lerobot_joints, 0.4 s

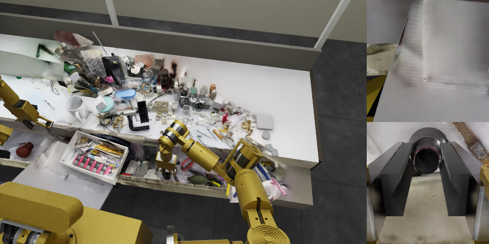R joints -38 86 29 -68 45 93 66, 347 -88 -132, 2 5 -100, 1 -100 -5, 20. L joints 33 50 -62 -114 -77 136 -70, 354 480 66, 1 0 -100, 0 -100 0, 91. Camera -43 -263 1099, 49 11 -87, 23 -97 0
{"right_j1.pos": -38.0, "right_j2.pos": 86.1, "right_j3.pos": 29.4, "right_j4.pos": -68.0, "right_j5.pos": 45.1, "right_j6.pos": 93.4, "right_j7.pos": 66.3, "right_grip.pos": 22, "left_j1.pos": 32.6, "left_j2.pos": 50.2, "left_j3.pos": -62.3, "left_j4.pos": -114.2, "left_j5.pos": -77.2, "left_j6.pos": 136.0, "left_j7.pos": -70.4, "left_grip.pos": 100}

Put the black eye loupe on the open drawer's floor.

{"right_j1.pos": -38.6, "right_j2.pos": 86.2, "right_j3.pos": 29.2, "right_j4.pos": -67.6, "right_j5.pos": 44.6, "right_j6.pos": 92.5, "right_j7.pos": 66.1, "right_grip.pos": 36, "left_j1.pos": 32.6, "left_j2.pos": 50.2, "left_j3.pos": -62.3, "left_j4.pos": -114.2, "left_j5.pos": -77.2, "left_j6.pos": 136.0, "left_j7.pos": -70.4, "left_grip.pos": 100}
